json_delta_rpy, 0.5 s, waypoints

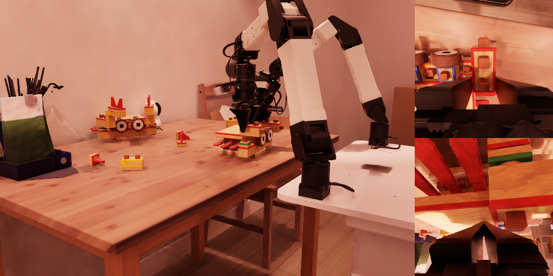R 351 -39 91, 2 71 -70, -100 4 2, 0. L 303 88 108, 0 0 -100, -12 99 0, 31. Camera -296 1139 334, 56 -80 -21, -82 -58 0

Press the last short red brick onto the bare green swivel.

{"right": {"position": {"x": -3.2, "y": -6.7, "z": -13.8}, "rotation": {"roll": -2.9, "pitch": 0.8, "yaw": -0.5}}, "left": {"position": {"x": 3.5, "y": -2.1, "z": -8.7}, "grip": 0.21}}
